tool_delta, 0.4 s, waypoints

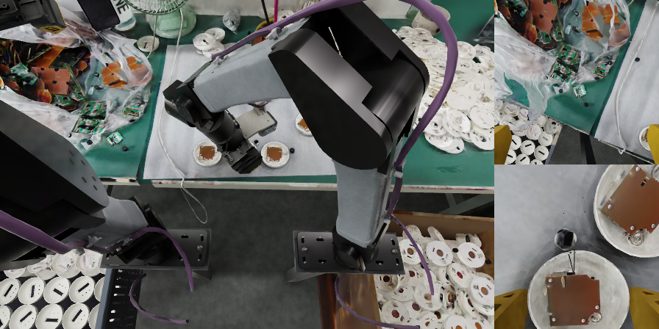R -9 538 306, 30 94 18, 54 -1 -84, 65. L -328 246 329, -17 88 45, 92 -1 38, 93. Camera 768, 0 89 45, 100 0 0

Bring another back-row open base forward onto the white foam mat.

R498500498501499499486 L500500500
